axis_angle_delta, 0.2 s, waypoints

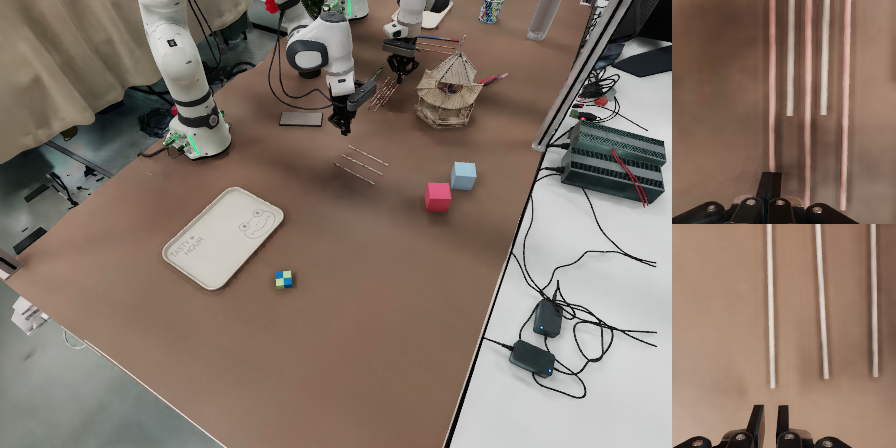R 405 -304 66, 11 -1 -99, -14 -99 -1, 13. L 421 117 15, 0 -10 -99, -100 -2 0, 3. Camera 857 -1141 858, -30 50 -81, 87 49 -2

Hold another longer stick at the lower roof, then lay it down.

right position: 0.4 0.0 -0.2; rotation: -0.44 0.90 -0.05 0.3; gripper: 1.4
left position: -0.1 0.1 0.1; rotation: -0.68 0.67 -0.28 0.4; gripper: 0.0
